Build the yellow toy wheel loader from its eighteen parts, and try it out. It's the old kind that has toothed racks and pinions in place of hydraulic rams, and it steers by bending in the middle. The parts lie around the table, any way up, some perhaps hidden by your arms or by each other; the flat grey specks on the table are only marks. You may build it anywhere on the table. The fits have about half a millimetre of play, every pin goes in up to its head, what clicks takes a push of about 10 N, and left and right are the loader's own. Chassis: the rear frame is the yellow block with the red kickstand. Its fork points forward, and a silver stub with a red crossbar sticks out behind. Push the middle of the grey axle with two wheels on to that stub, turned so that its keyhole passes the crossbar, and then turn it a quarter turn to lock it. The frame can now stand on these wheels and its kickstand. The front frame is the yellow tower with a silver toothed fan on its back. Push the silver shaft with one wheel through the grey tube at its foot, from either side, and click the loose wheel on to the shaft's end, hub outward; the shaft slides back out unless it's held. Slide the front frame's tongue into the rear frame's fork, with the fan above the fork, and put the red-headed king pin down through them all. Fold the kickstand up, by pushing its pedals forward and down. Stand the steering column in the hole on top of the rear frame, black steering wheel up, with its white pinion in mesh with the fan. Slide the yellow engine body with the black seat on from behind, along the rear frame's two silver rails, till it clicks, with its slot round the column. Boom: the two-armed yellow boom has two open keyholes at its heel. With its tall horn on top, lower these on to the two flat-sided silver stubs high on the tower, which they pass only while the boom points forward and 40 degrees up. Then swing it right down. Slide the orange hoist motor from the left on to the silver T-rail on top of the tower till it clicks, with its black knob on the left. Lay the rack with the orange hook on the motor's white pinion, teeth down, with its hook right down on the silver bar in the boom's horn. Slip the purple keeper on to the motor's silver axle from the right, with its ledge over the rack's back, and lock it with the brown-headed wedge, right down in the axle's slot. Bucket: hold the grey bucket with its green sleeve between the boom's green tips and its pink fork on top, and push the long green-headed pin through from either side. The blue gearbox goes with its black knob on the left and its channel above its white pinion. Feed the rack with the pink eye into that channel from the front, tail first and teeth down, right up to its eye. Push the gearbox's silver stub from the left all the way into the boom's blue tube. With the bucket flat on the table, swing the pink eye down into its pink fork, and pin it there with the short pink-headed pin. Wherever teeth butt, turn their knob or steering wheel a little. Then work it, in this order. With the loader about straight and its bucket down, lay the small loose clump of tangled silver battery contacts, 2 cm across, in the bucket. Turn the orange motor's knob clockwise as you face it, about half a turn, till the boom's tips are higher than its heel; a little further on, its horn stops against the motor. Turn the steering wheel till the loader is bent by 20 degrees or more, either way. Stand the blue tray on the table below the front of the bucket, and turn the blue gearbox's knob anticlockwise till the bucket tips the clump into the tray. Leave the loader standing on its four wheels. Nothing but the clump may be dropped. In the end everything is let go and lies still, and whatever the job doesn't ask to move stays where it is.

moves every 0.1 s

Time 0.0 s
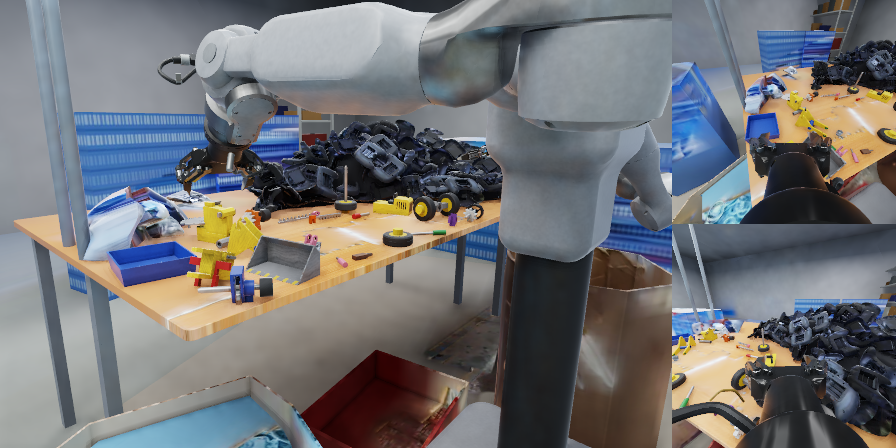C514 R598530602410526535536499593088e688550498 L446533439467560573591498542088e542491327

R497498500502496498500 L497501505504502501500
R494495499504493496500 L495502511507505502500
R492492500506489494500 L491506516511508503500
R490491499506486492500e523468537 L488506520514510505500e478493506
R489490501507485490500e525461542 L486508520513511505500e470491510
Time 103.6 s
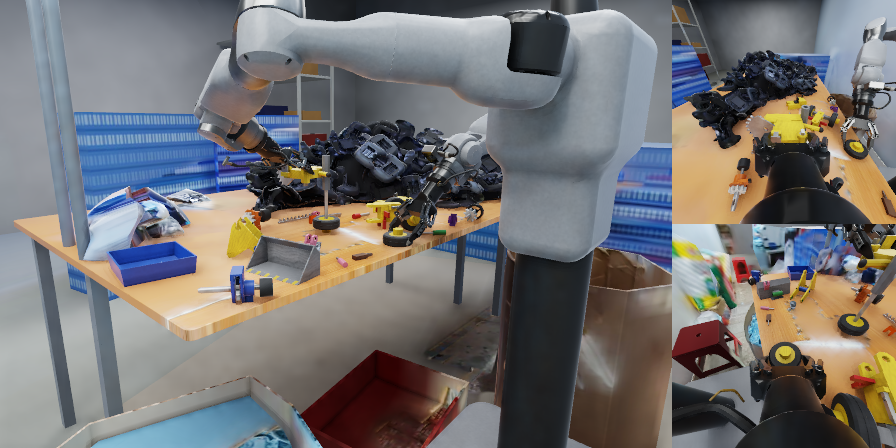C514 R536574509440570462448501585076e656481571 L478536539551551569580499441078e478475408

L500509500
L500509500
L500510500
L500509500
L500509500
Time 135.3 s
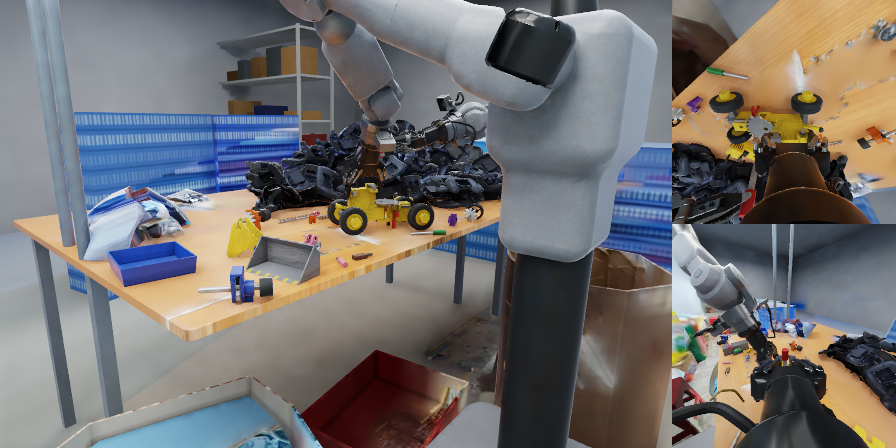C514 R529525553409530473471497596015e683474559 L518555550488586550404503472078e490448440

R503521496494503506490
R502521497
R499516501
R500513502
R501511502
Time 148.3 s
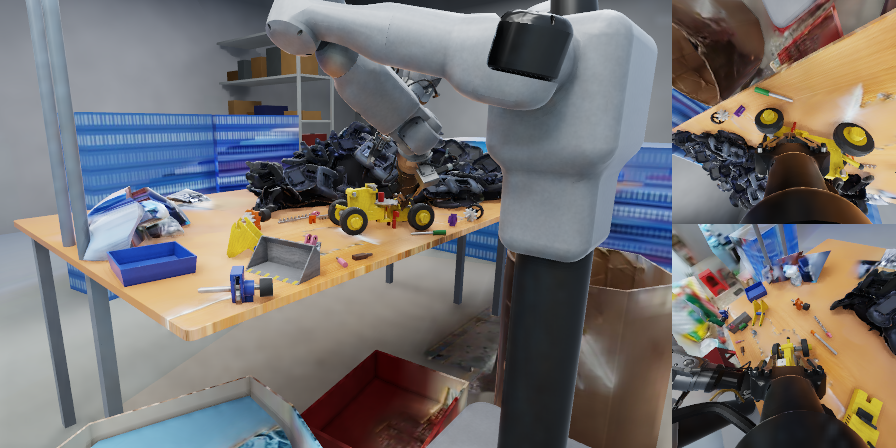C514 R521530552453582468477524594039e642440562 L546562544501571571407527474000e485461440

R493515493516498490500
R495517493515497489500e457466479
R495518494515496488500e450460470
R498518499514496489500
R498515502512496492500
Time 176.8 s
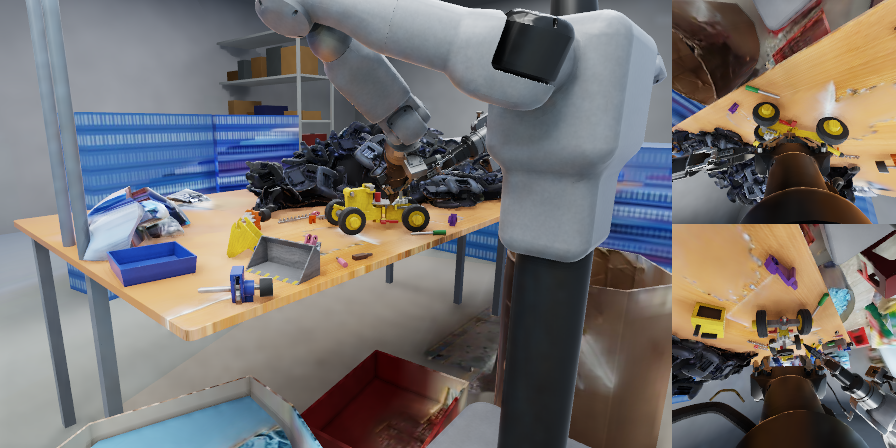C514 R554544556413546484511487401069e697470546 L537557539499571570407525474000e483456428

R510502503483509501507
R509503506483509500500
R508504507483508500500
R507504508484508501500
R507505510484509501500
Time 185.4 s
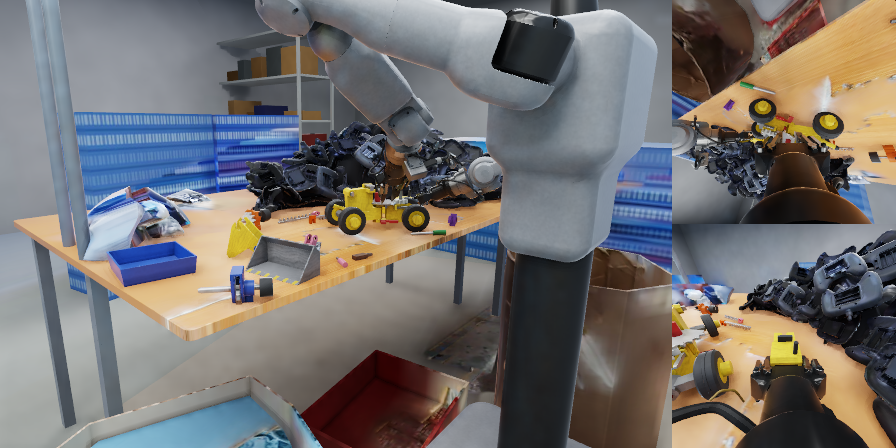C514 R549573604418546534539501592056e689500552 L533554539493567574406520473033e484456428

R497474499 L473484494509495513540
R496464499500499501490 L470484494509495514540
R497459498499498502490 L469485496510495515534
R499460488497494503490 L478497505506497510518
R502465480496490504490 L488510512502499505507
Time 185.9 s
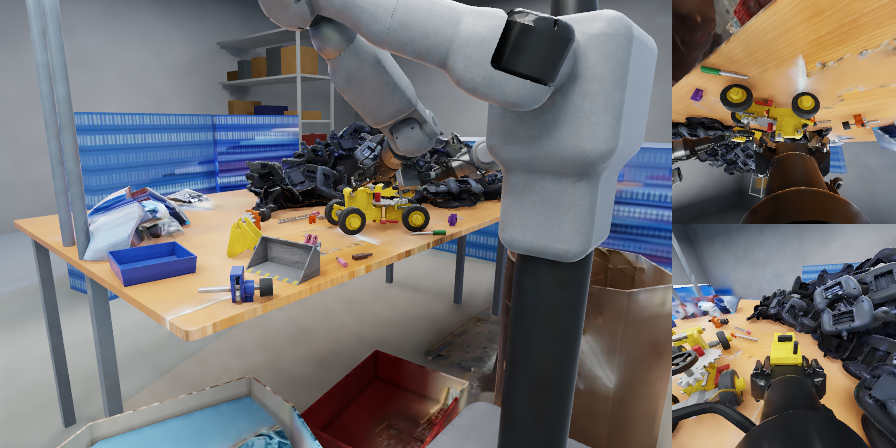C514 R549557601415545527533506594056e692489551 L521548540474551582405504468084e484454430

R503471480496491504490 L490510516502499503500e497517511
R507475479498492503490 L492510513e496518506
R510478472499491502490 L495508512
R512480469499490502490 L495506512
R507488479499493502490 L497504508
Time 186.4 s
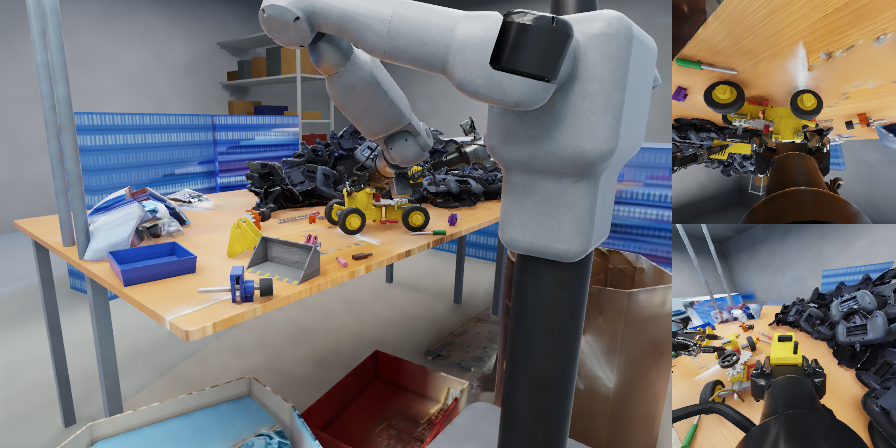C514 R554546590410542512518510598056e696474548 L518552546473549583406503467085e484460434

R510493480500494501490 L498502503e497509498
R516493473501492501490 Le497509496
R520492468501491501490
R512496479500494500490e498475495
R513501479501495500490e496477496
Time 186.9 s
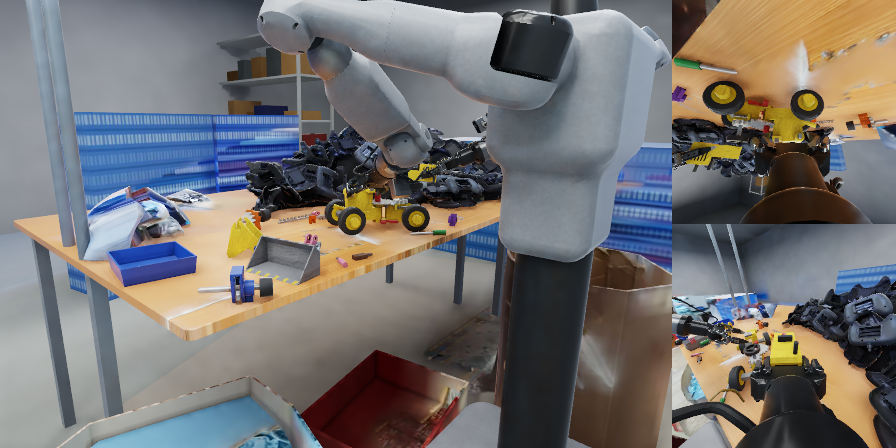C514 R561543579409541502506509599056e696461545 L518552546473550583406503467085e483462433

R517501474503493500490
R518504474502493499490
R517506477502494499490 Le498506497
R519510476503494499490 Le498507497
R520515474503495498490
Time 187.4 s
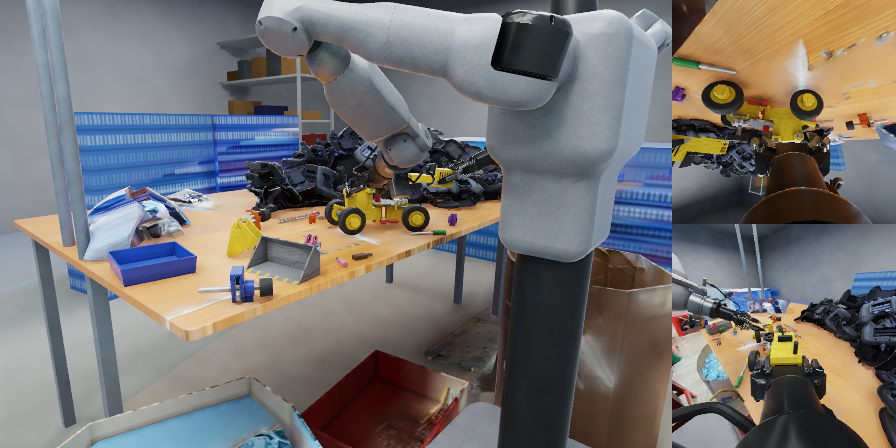C514 R571547567410542494495503600056e695452542 L517552546473549583406503467085e482463432

R520519474502497498490
R516522477501500497490
R511523480501501497490
R505515485
R495511490499501498490
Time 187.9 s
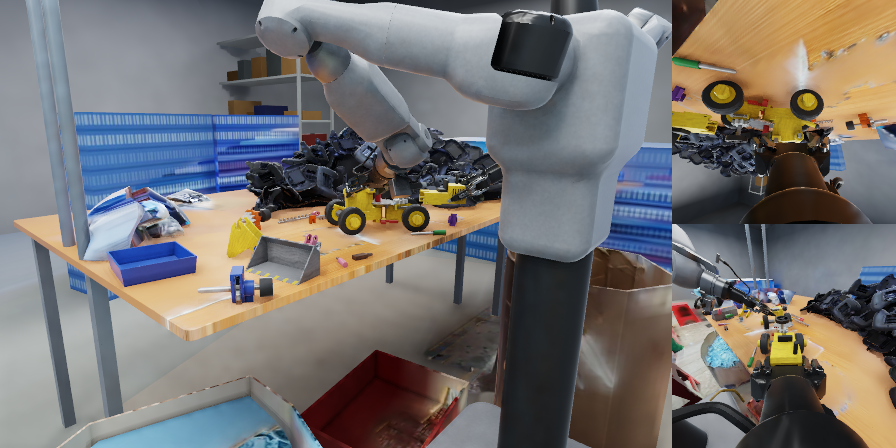C514 R577558559412547495495500600056e694450543 L517552546473549583406503467085e482463432

R488509493499502497490
R486506492500501498490
R489504493
R490500495
R491498497
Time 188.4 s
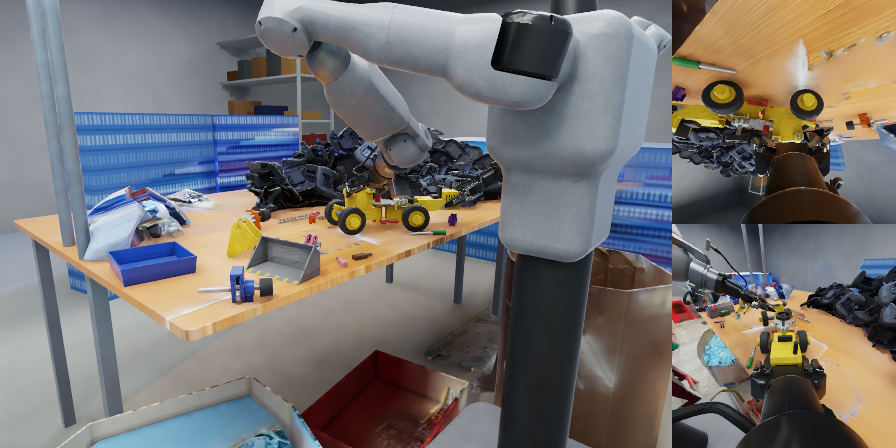C514 R572561557413550497497500600056e694455544 L517552546473549583406503467085e482463432

R490498498
R490498498
R490497498 Le498505498
R491497499 Le498505498
R493496498
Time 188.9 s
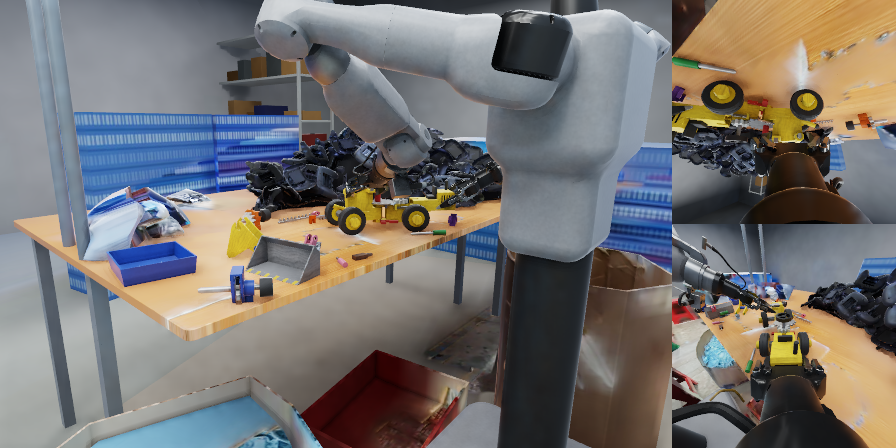C514 R569561556413550497497501600056e695458545 L517552546473549583406503467085e482464432

R496497499
R497497499
R497497499
R497497499
R497497499
R498498499
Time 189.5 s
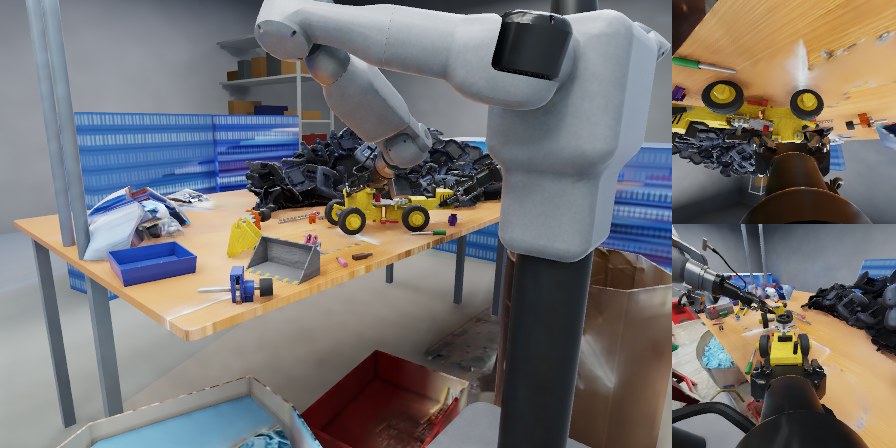C514 R568560556413550497496500600056e695458545 L517552546473549583406503467085e482465432

hold
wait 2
L499503505
L498506509501500501500
L500505507
L500506505
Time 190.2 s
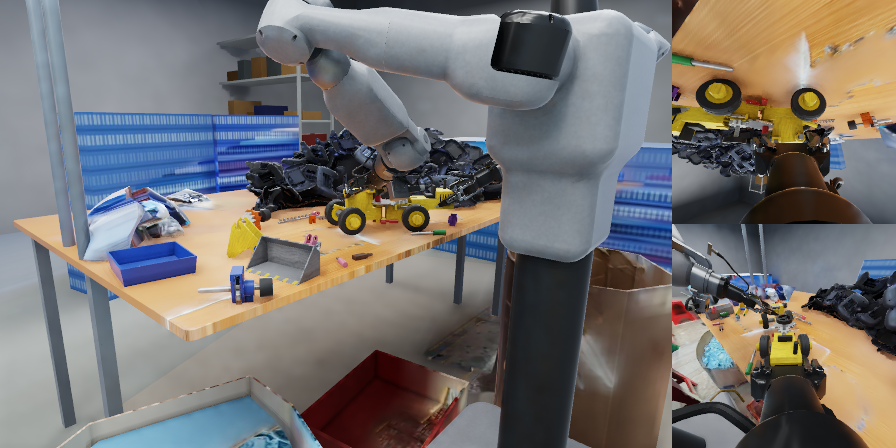C514 R568560556413549497496501600056e695458545 L517553549472548583406502467085e482466434

L498506506
L498506507
L499503504
L500503504
L500504505
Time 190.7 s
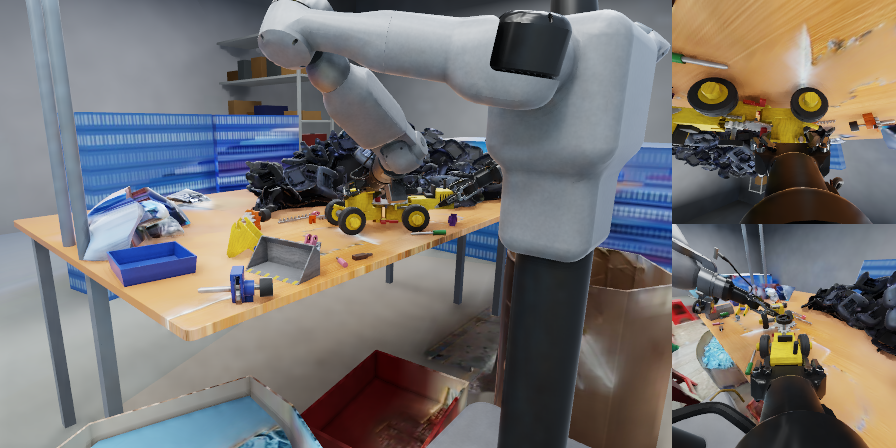C514 R568560556413549497496501600056e695458545 L516555551472548583406502467085e483467436

L500505506
L500504505
L501502503500500500460
L501501501500500500460
L501501500500500500460
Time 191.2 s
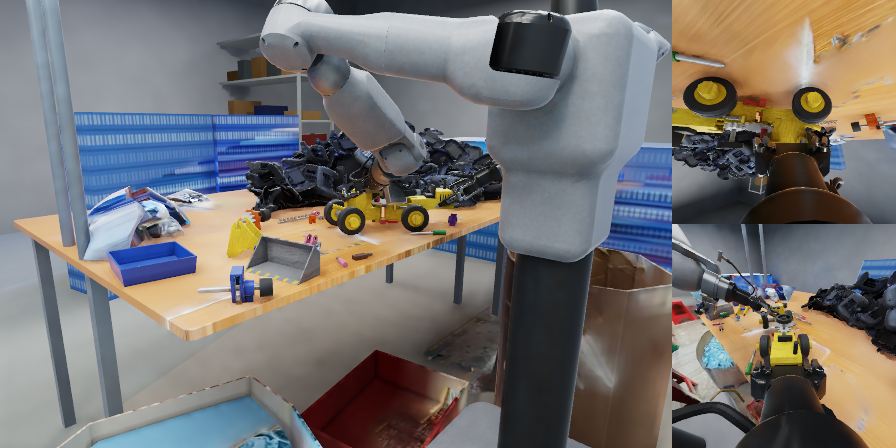C514 R568560556413549497496501600056e695458545 L515556553472548583406502467078e483468437

L501501500500501500460
L501501500500501500460
hold
hold
hold
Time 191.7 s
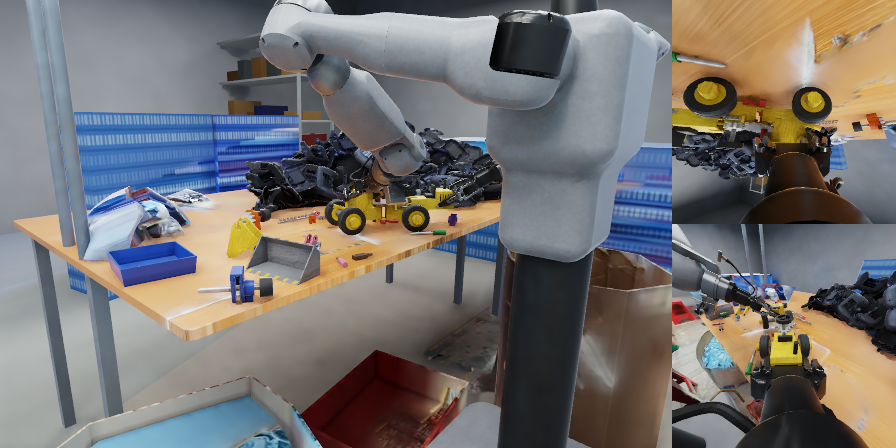C514 R568560556413549497496501600056e695458545 L516556553473548583405502468078e483468437

hold
hold
R500499500
R500498500499500499490
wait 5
R497500500
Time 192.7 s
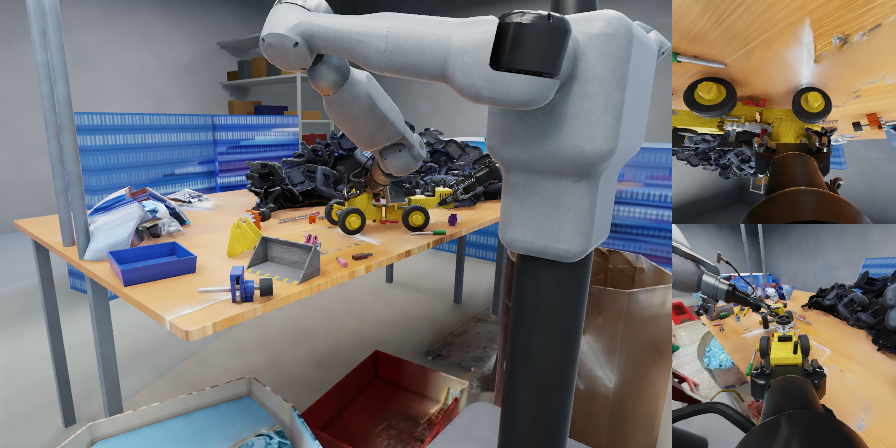C514 R568560556414550496496501600056e695458545 L516556553473548583405502468078e483468437

R494500499
R493499499
R493499500
R493500500
R493500500
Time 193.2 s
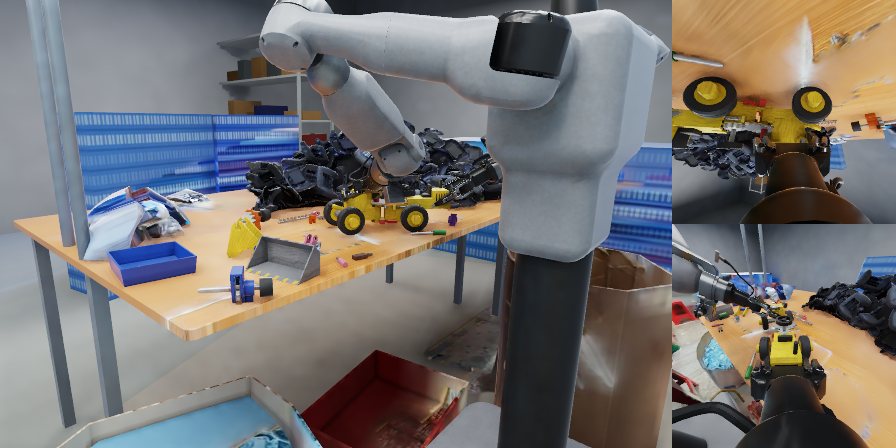C514 R565560556414550496496502600056e695461546 L515556553472548583406502467078e483468437

R493499500 L502500500
R492499500500501502490 L504500500
R493498500501501503490 L506500500
R492497499 L508500501
R491496499 L509501501
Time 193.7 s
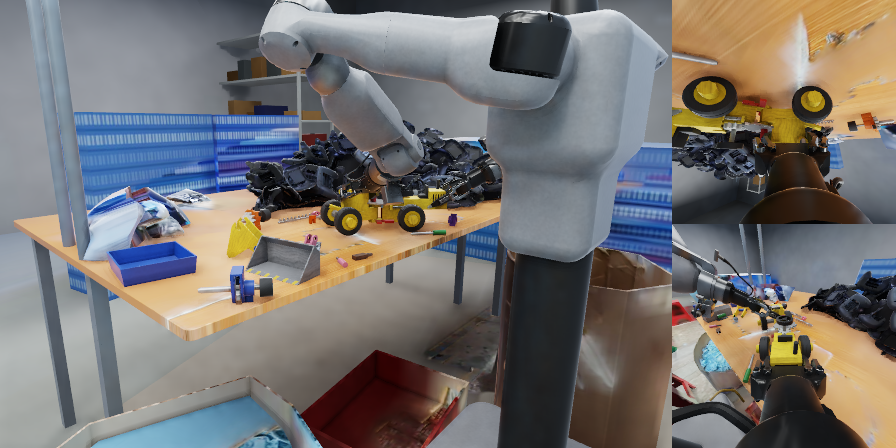C514 R563560556413550497497501600056e695463547 L512556553470548583406501465078e483468436

R491495498 L510501501
R491493497500500502490 L512501501
R490491496500501503490 L513501501499503499490
R500500500500500500490 L514501501499503498490
R500500500 L515501501500503498490
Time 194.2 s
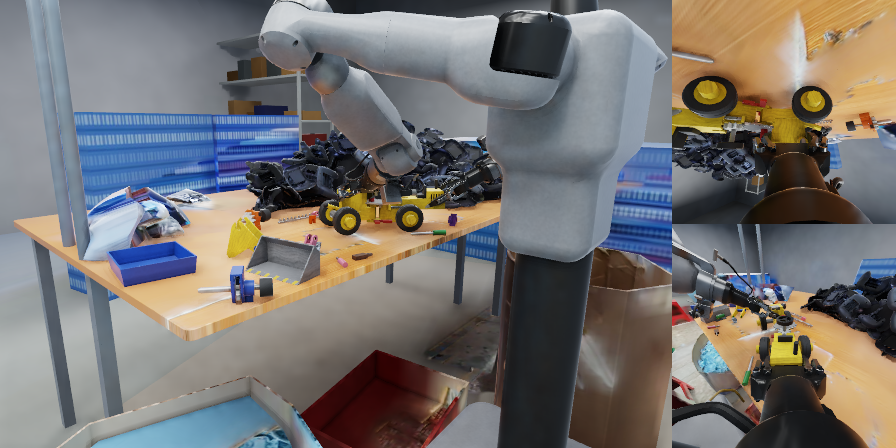C514 R562560556413550498498501600056e695464547 L511556553469548582407501464078e483468436

L514501501500503499490
R498499499 L514501500
R498499499 L514501500500503499490
R498499499 L514501501500503499490
R501499500 L511501500500503499490
R503498500 L509501499500503499490
R502498500 L509501499
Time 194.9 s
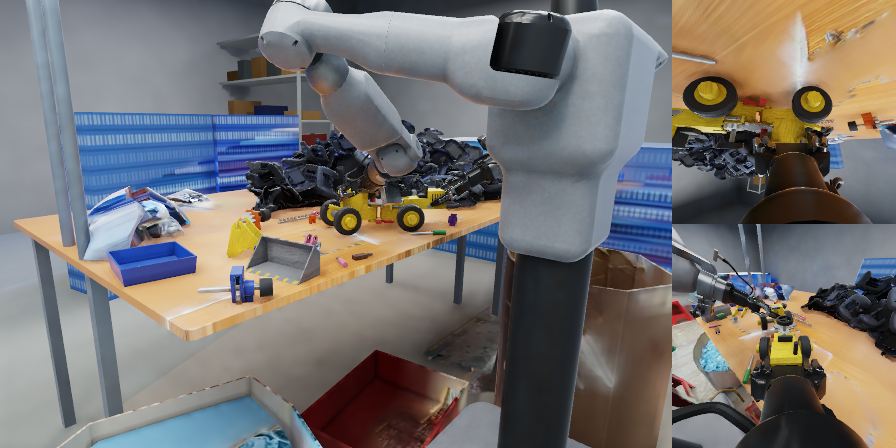C514 R563560556414550498498501600056e695463547 L512556553471548583406502466078e483468436

L508501499
L507501499
L506501499
L506501499
L507501499
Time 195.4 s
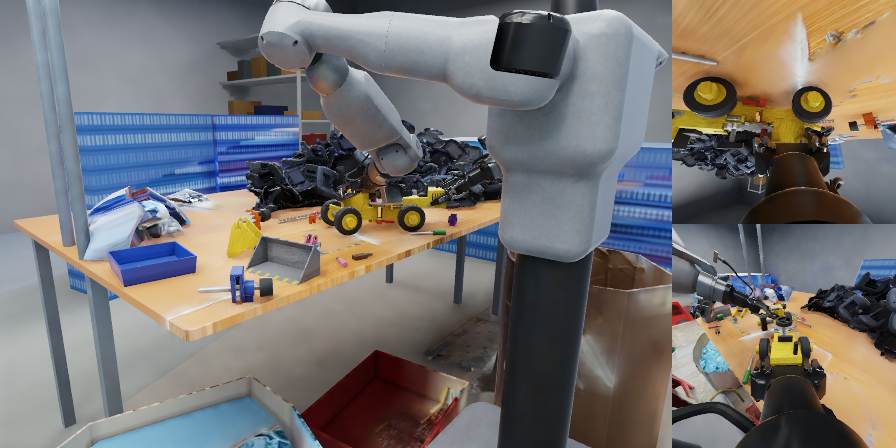C514 R563560556413550498498501600056e695463547 L513556553471548583406502466078e483468436

L506501499
L506501499
R501500500499499500490 L505501499
R502499501498498501490 L505501499
R502499504 L505501499
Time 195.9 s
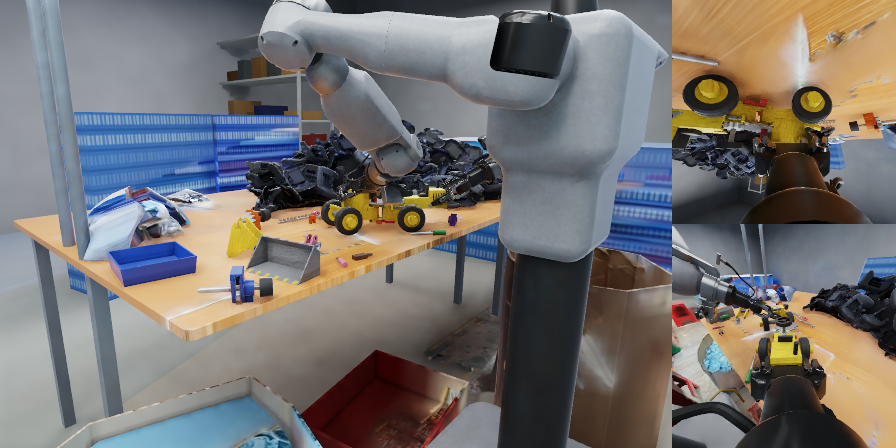C514 R563559555413549495496503600056e695463547 L513556553472548583406502467078e483468436

R501500505 L505501499
R500500504 L504501499
R500500503 L504501499
R500500503 L503501500
R500500503 L503500500
R500500503 L503500500
R500499503 L503501500
R500499503 L503501500
R500500503 L503500500
R500500503 L503500500
R500499502 L503501500
R500499502 L503501500
L503500500
R500499502 L503500500
L503501500
L503501500
L503500500
L503500500
L503501500
R497500501 L503501500
R494500501 L503500500
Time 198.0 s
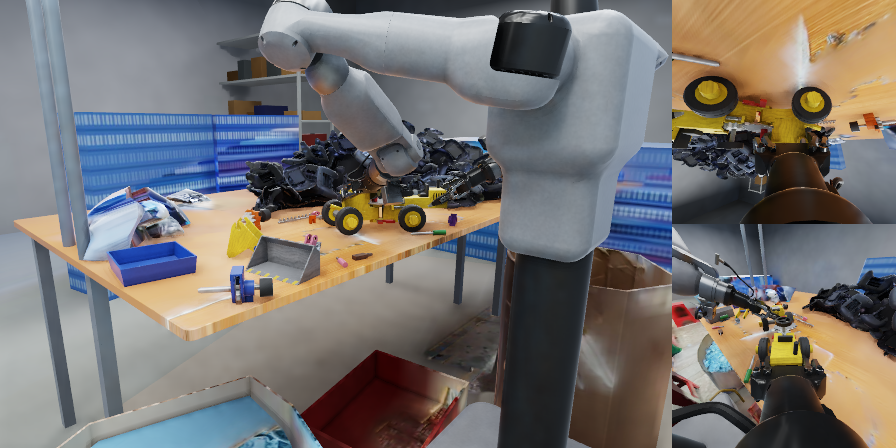C514 R563560556413549495496503600056e695463547 L514556553472548583406502467078e483468436

R493500500 L503500500
R493499500 L503501500
R492499500 L503501500
R493499500 L503500500
R493499500 L503500500
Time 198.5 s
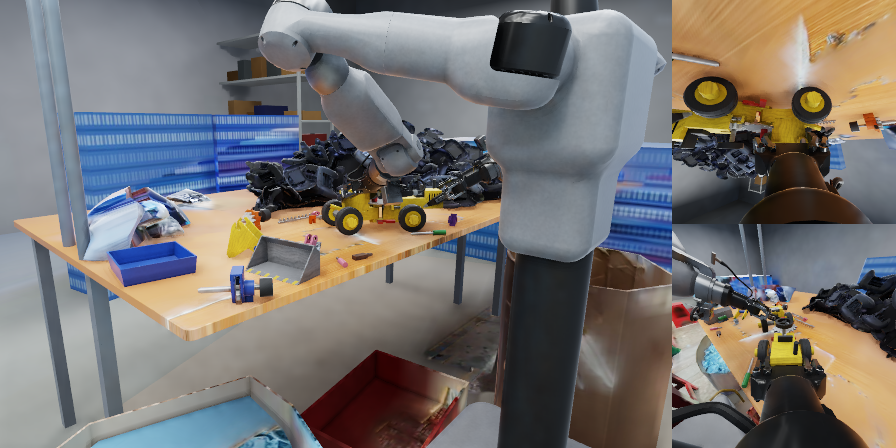C514 R560560556413549495496503600056e695467547 L513556553472548583406502467078e483468436

R492499500 L503501500
R494499499 L503501500
R494499500 L503500500
R492498500 L503500500
R493498500500501501490 L503501500
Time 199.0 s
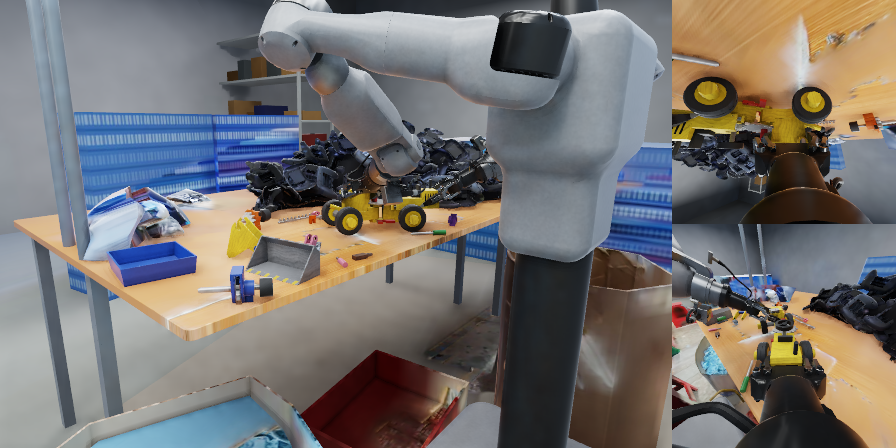C514 R557560556413549495496503600056e695470548 L513556553472548583406502467078e482468436

R493498500 L503500500
R492498500 L503500500
R492498500501499500490 L504501500
R492496499501497501490 L506500501
R492496499501497502490 L507500500
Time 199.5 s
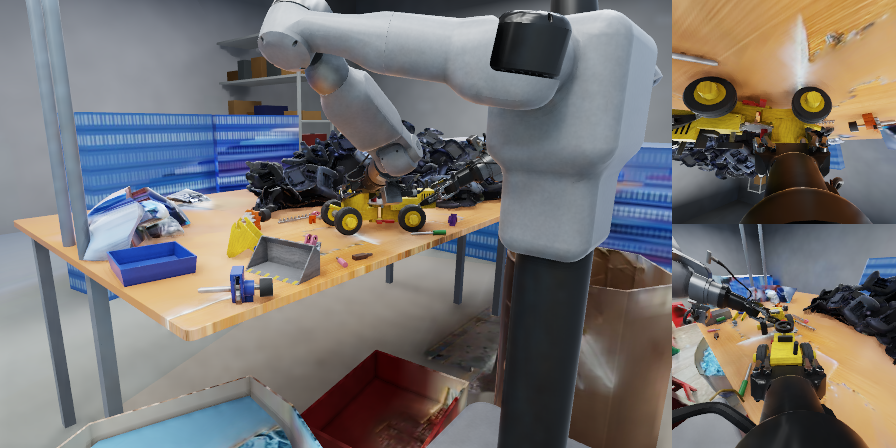C514 R555560556413549495495502600056e695473549 L513556553471548583406502466078e482468436

R493497499 L505501500
R495497498 L506500501
R500500500500500500490 L507500501
L508500501
L508500501
L507500501
L507500501
R498500499 L509500501
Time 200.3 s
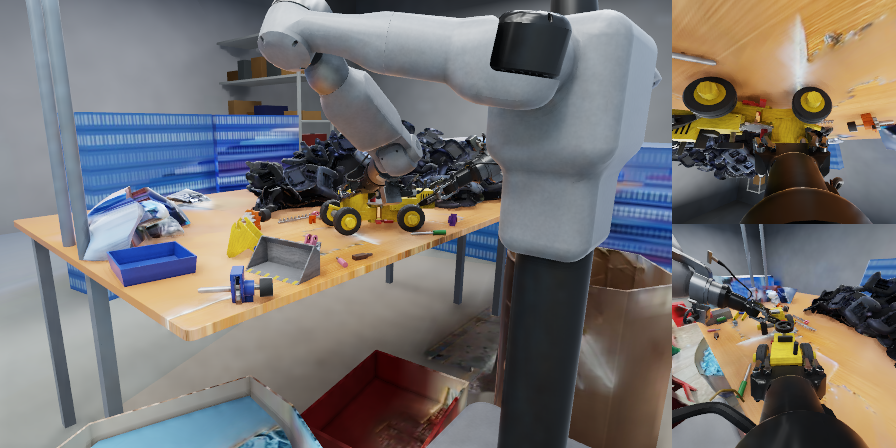C514 R554560556413549494494502600056e695475549 L512556552471548583406502466078e482468435

R496500499 L510500501
R495500499 L511501501
R495499499 L514500501500504495490
R494498500500500502490 L516500501500506492490
R493495499500500504490 L516497500499505495490
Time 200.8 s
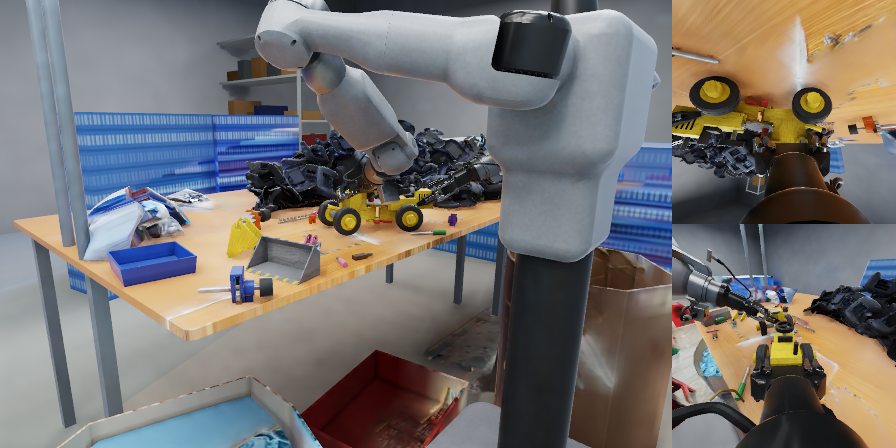C514 R553560557412548495495502600056e695476549 L512556552474550583406506466077e482468433

R493494498500501504490 L515496499498504500490
R493494498 L516496499499503501490
R494495498 L516497501
R495496499 L517499502500503499490
R495496499 L517499502500504499490
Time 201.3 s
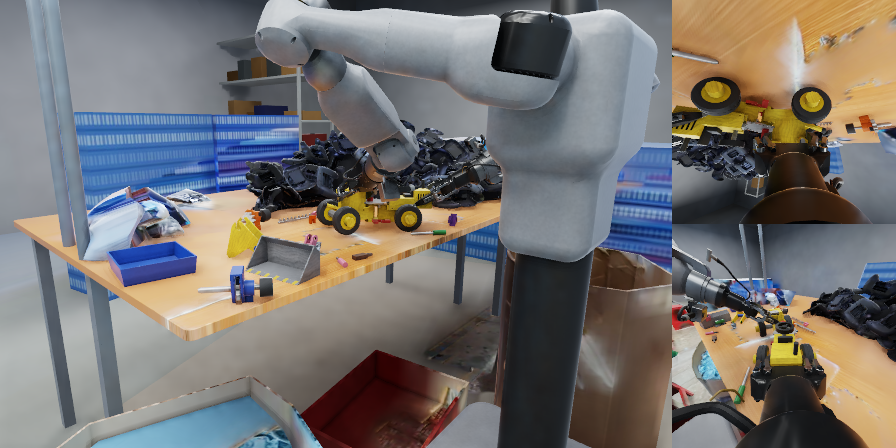C514 R552560556412546495495502600056e695477549 L511556551472550582406504465077e482467433

R495496499 L518498502500504499490
R496495499 L518498502500504499490
R496495499 L518498502500504499490
R496495499 L518498502500504499490
R496496499 L518498502500504499490
R499496499 L515499503500504499490
R501496499 L512500503500504499490
R501497499 L511500503501504499490
R499497499 L509499502501503499490
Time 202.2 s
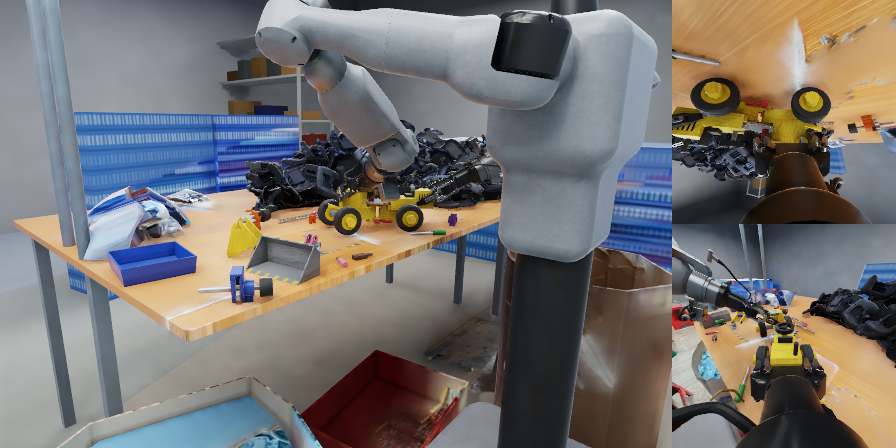C514 R553559556411546495496501600056e695476549 L512556552473551582406504467077e482467433

R498497499 L509499501
R498497499 L509499502
R498497499 L509499502
R498497499 L509499502
R498497499 L508499502
R498497499 L508499502
R498497499 L509499502
R498497499 L508499501
R498497499 L508499501
R499498498 L506500502
R501500498 L504501503
R500499498 L504500503
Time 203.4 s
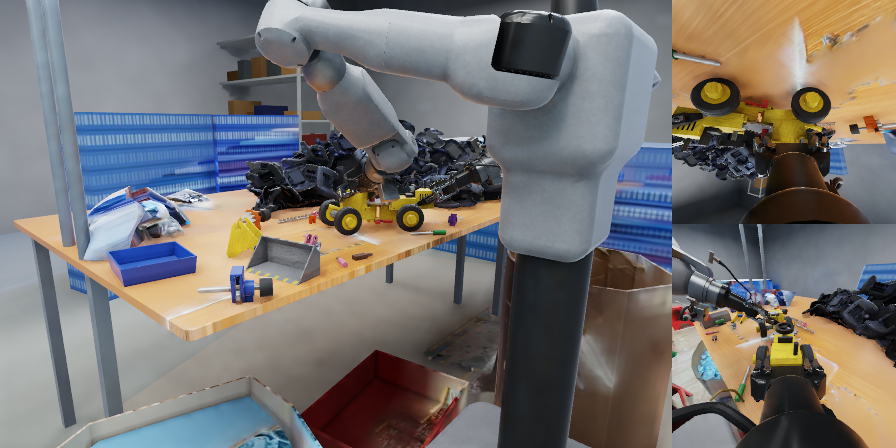C514 R553559557411546496496501600056e695476549 L513556552475551582405505468077e482467433

R499499498 L504500502
R499499498 L503499501
R499499498 L503499501
R499499498 L504500501
R499499498 L504500501
R499499498 L503499501
R499499498 L503499501
R499499498 L504499501
R499499498 L504499501
R500500498500499500517 L503499501
R501501499500499500517 L503499501
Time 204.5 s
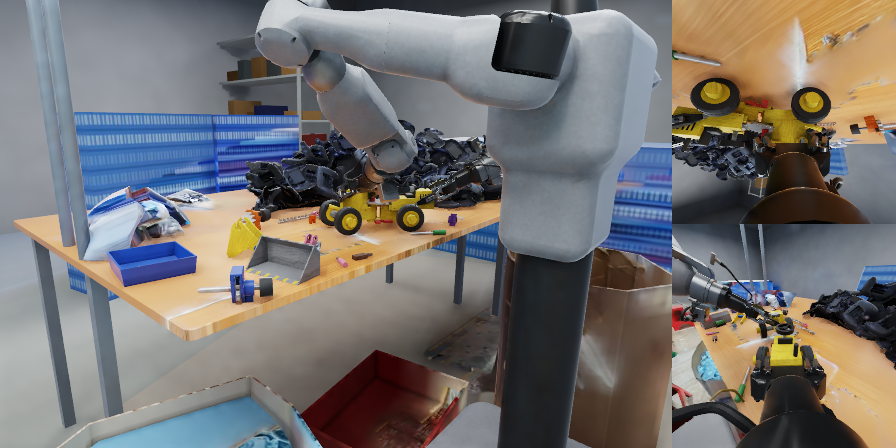C514 R553558556411544495495501600062e695476549 L513556552475551583405505468077e482467433

R501503499500500499515 L503499501
R504507500499500498505 L502499501
R504507500 L502499501
R504507501
R504507502
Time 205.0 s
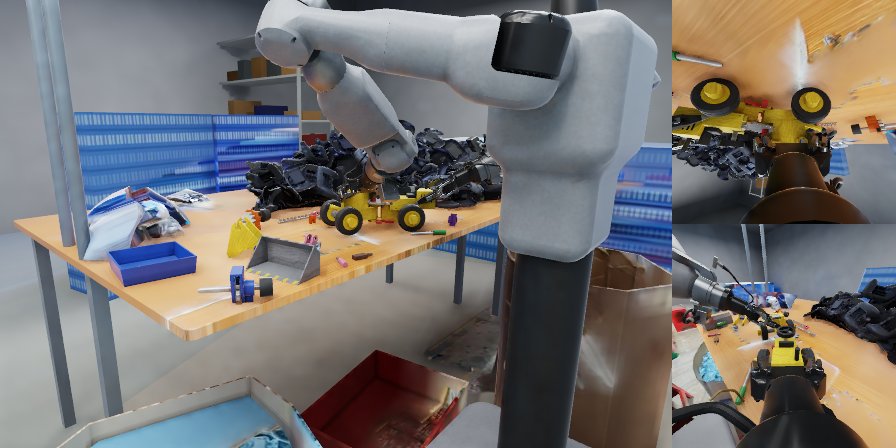C514 R552558556410544494494501600071e695476549 L513556552475551583405505469077e482467433

R504507501
R504507501
R504507501
R504507501
R504507501
R503506501
R502504501
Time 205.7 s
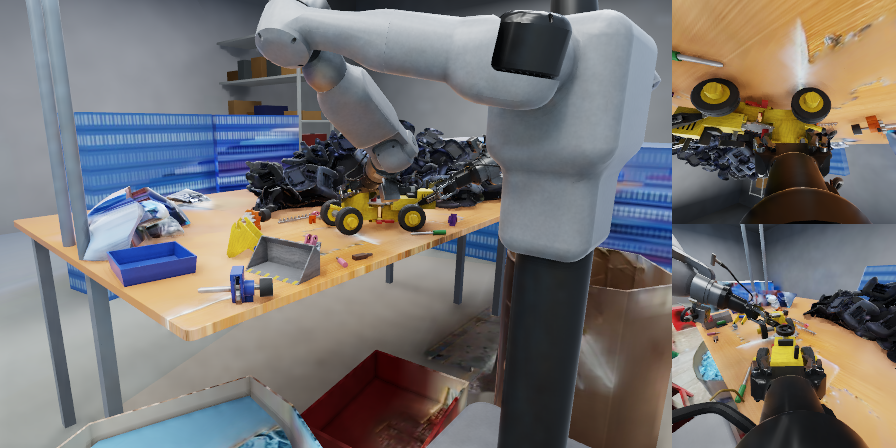C514 R553559556411545495495502600071e695475549 L514556552476551583405505469077e482467433

R501502500
R501502500
R501502500
R501502500
R501502500
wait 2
R504499500
R508497500
R513493501
R515491499
